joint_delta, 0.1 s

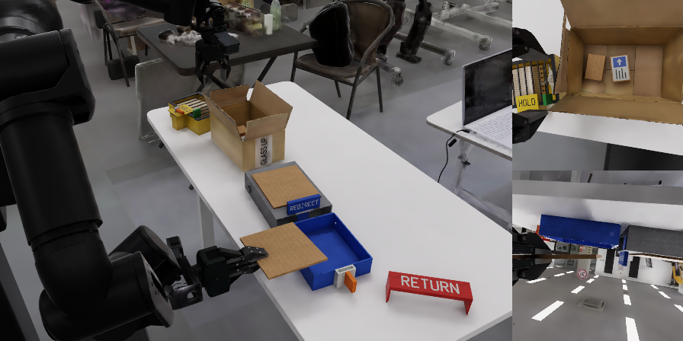R joints -8 -50 80 -112 22 68 -58, 331 -237 81, 100 -1 0, 0 14 99, 5. L joints -87 64 -98 -100 2 44 -74, 467 384 196, 0 7 -100, -99 -13 -1, 64. Camera 39 -869 761, 34 75 -56, 91 -42 0

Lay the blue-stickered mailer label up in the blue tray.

R451477552458568565588495 L500437487545480500490510
